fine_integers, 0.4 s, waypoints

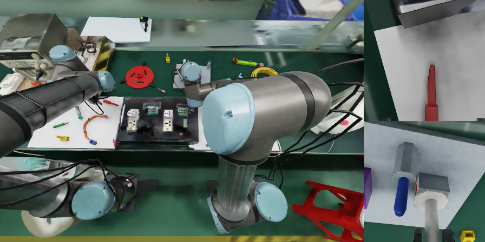R 678 -11 97, 69 9 -72, -13 99 0, 24. L 502 456 65, 0 0 -100, -96 28 0, 87. Camera 76 1 753, 38 0 -93, 1 -100 0
67774,-1073,9735,-1542,23739,579,2396,50187,45611,6520,18911,-25081,-56,8730

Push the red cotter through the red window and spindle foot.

67772,-1074,9717,-1636,23717,622,2352,50177,45401,4405,18886,-25040,1,3875
